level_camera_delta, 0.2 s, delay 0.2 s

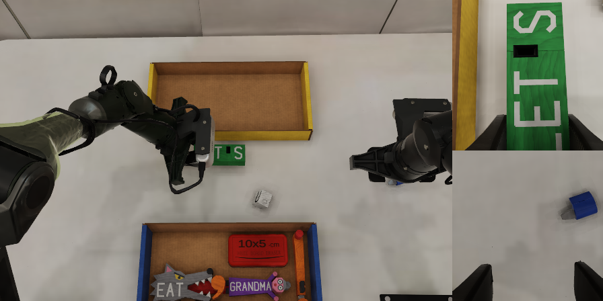R 259 729 276, 0 99 16, 100 0 -1, 49. L -65 807 343, 50 87 0, 0 0 -100, 35. Camera 857, -2 92 40, 100 2 0

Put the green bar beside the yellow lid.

R500500500500500500501 L502514501501500500465
